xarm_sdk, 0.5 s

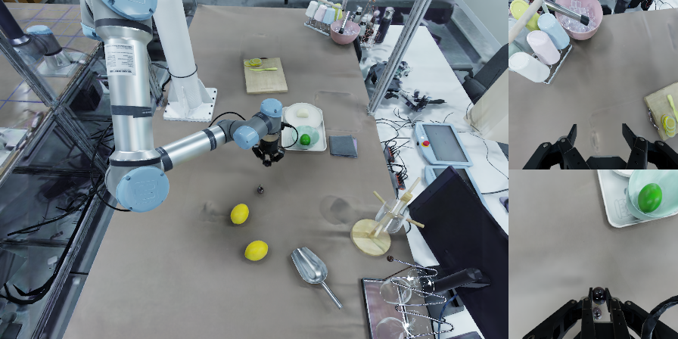R 435 -452 92, 0 0 -100, 98 -22 0, 28. L 522 754 227, 8 -13 -99, -22 -97 11, 88. Camera 420 -1130 1005, -4 57 -82, 100 6 0
right.set_servo_cartesian([435.2, -451.9, 92.2, -179.7, -0.1, 77.3])
right.set_gripper_position(272)
left.set_servo_cartesian([522.4, 754.1, 227.3, 173.7, -6.1, -12.2])
left.set_gripper_position(850)

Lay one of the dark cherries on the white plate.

right.set_servo_cartesian([435.9, -452.7, 101.8, -179.7, -0.1, 77.3])
right.set_gripper_position(279)
